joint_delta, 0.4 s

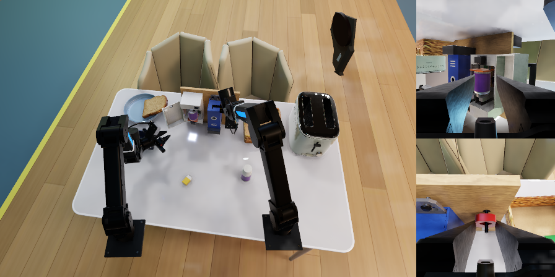R joints 20 130 87 -3 18 -159, 560 -151 197, 69 -13 -71, -18 -98 0, 27. L joints 6 154 64 62 53 21, 476 171 103, 59 -74 -32, 78 63 -2, 29. Camera -191 -28 1101, 54 0 -84, -4 -100 -3

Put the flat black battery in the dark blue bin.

R498516506507499497473 L378506373731242359507
